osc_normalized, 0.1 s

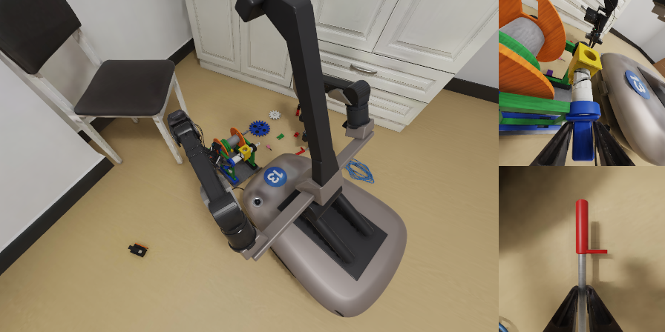R 105 -385 51, -16 6 -99, 96 -24 -17, 10. L 289 110 192, -46 -53 -71, -86 7 51, 28. Camera -182 429 1061, 38 -38 -85, -71 -71 0

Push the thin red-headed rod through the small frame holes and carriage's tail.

[0.044, 0.036, 0.042, 0.002, 0.000, -0.008, 1.00, 0.001, 0.000, 0.004, 0.003, 0.003, -0.001, 0.18]
